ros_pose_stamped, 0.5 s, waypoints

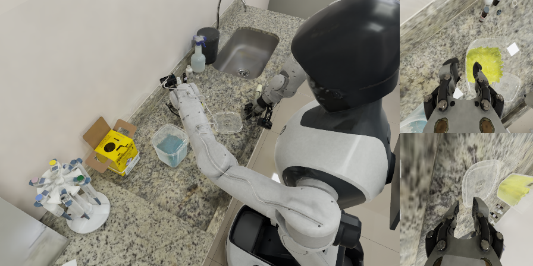R 318 -289 41, 49 31 -82, 70 43 58, 30. L 610 -151 128, 44 -44 -78, -60 -79 11, 31. Camera 144 532 996, 27 -53 -80, -89 -46 0
right_pose: {position: {x: 0.3175, y: -0.2895, z: 0.0407}, orientation: {x: 0.464, y: 0.833, z: 0.265, w: 0.145}}
right_gripper: {position: 0.0300}
left_pose: {position: {x: 0.6100, y: -0.1505, z: 0.1278}, orientation: {x: 0.899, y: -0.286, z: 0.294, w: 0.153}}
left_gripper: {position: 0.0309}

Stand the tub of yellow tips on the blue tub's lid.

right_pose: {position: {x: 0.3174, y: -0.2899, z: 0.0407}, orientation: {x: 0.466, y: 0.832, z: 0.265, w: 0.146}}
right_gripper: {position: 0.0302}
left_pose: {position: {x: 0.6096, y: -0.1513, z: 0.1196}, orientation: {x: 0.902, y: -0.280, z: 0.290, w: 0.154}}
left_gripper: {position: 0.0300}
